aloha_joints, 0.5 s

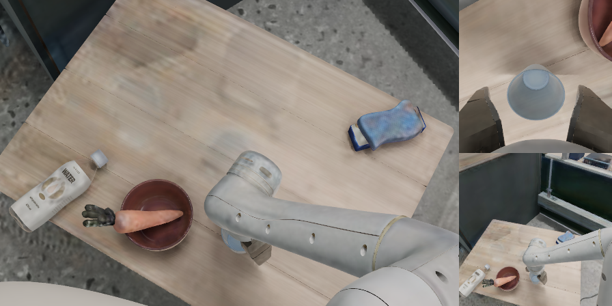R joints -5 38 53 110 -37 55 -72, 427 -37 68, 0 0 -100, 66 75 0, 97. Camera 150 -72 1332, 32 7 -94, 21 -98 0
[-0.094, 0.657, 0.925, 1.927, -0.648, 0.951, -1.256, 0.76]

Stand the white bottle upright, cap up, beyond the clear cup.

[-0.003, 0.631, 0.929, 1.763, -0.527, 1.085, -1.312, 0.67]
